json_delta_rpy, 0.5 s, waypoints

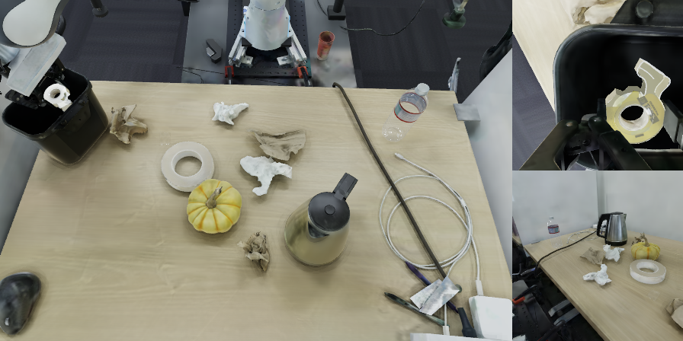R 412 -515 140, -16 9 -98, 89 -43 -18, 54. Camera 928 -44 766, -45 1 -89, 0 100 1

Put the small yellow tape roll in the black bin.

{"arm": {"position": {"x": 6.0, "y": -4.0, "z": -98.0}, "rotation": {"roll": -0.7, "pitch": -0.1, "yaw": -1.2}, "grip": 0.16}}
